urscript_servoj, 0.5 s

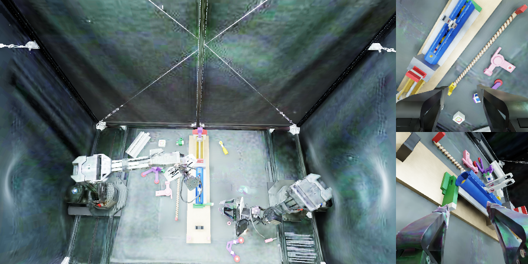R joints 32 7 67 50 -64 -67, -50 -125 96, 20 93 -32, 62 13 77, 48. L joints 11 6 -3 2 81 62, 92 76 200, 4 -6 -100, -61 79 -8, 42. Camera -208 17 1216, 45 -1 -89, 2 -100 2
servoj([0.5590, 0.1263, 1.1649, 0.8662, -1.1133, -1.1630]) # right
rq_move(53) # right
servoj([0.1843, 0.1129, -0.0550, 0.0327, 1.4189, 1.0804]) # left
rq_move(79) # left

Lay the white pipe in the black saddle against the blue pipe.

rq_move(51) # right
servoj([0.3147, -0.0059, 0.1219, 0.0320, 1.3657, 0.9314]) # left
rq_move(83) # left
